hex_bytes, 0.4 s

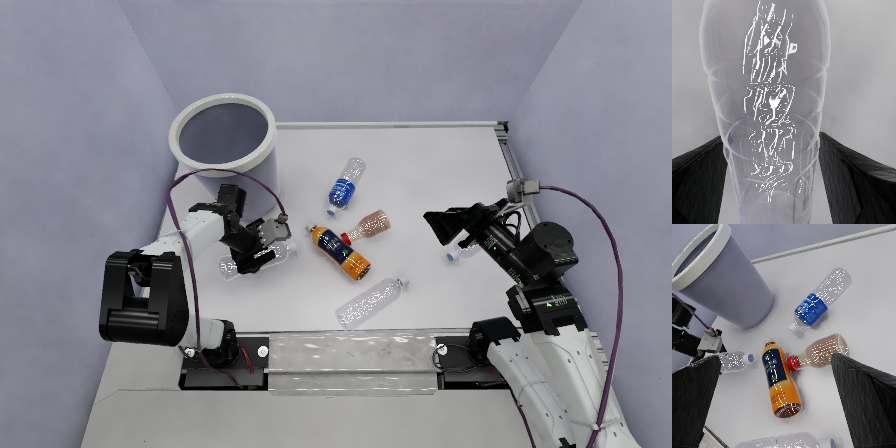R 219 564 345, -54 5 84, 73 53 44, 86. L -224 812 347, 32 94 10, 35 -2 -94, 65. Camera 851, 0 87 49, 100 0 0

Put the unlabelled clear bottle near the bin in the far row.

800800800800800800000BBE7C865F9DF7B4539B9F
